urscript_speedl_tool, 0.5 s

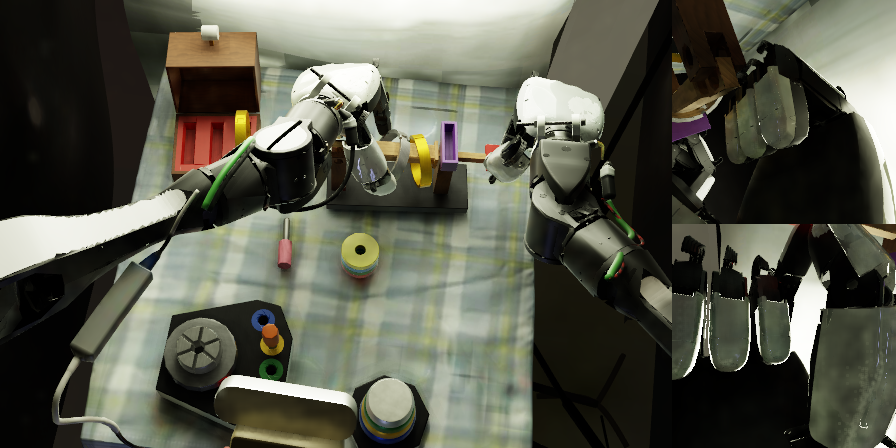R 192 918 529, -64 68 37, -51 -2 -86, 0, tips 42 83 63, 45 58 67, 27 75 4, 41 71 -10, 53 70 -27. L 53 934 538, 61 78 -12, 3 14 99, 65, tips 15 -117 84, 16 -26 86, 19 -74 17, 37 -73 8, 51 -74 -6. Camera 1016, 0 90 43, 100 0 0

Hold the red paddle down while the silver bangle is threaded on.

speedl(in_tool([-0.006, 0.001, -0.004, 0.00, 0.00, 0.00]), a=5) # right
rq_move(255) # right
set_thumb([0.000, 0.000, 0.000]) # right
set_index([0.000, 0.000, 0.000]) # right
set_middle([0.000, 0.000, 0.000]) # right
set_ring([0.000, 0.000, 0.000]) # right
set_little([0.000, 0.000, 0.000]) # right
speedl(in_tool([0.003, 0.000, 0.001, 0.00, 0.00, -0.01]), a=5) # left
rq_move(107) # left
set_thumb([0.000, 0.000, 0.000]) # left
set_index([0.000, 0.000, 0.000]) # left
set_middle([0.000, 0.000, 0.000]) # left
set_ring([0.000, 0.000, 0.000]) # left
set_little([0.000, 0.000, 0.000]) # left
